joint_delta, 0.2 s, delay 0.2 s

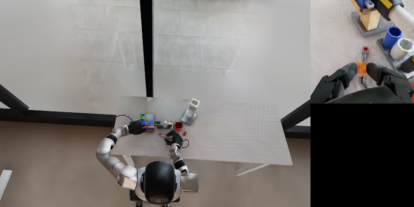R joints -11 -3 23 7 -21 41 -21, 312 -45 40, 31 69 -65, 93 -37 5, 13, tips -11 73 126, -11 94 124, -47 42 59. L joints -56 61 -73 20 60 -26 37, 333 148 110, 39 3 -92, 8 -100 0, 15, tips 5 72 123, 6 94 129, 45 42 56. Camera -99 14 1254, 48 3 -88, 6 -100 1

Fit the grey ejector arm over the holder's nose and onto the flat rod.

R394349512384543576756487i500500500 L500500500500500500500485t500500500i500501500m500500500
